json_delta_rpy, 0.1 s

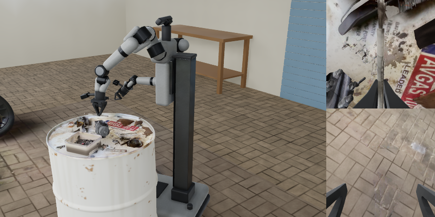R 579 -295 -87, 71 -17 -68, -1 -97 24, 89. L 215 510 97, 9 5 -99, 15 -99 -3, 7. Base. Camera -846 2033 794, 38 -86 -34, -91 -40 0

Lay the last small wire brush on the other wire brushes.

{"left": {"position": {"x": -9.6, "y": -3.6, "z": -1.2}, "rotation": {"roll": 0.1, "pitch": 0.3, "yaw": 1.1}, "grip": 0.00}}
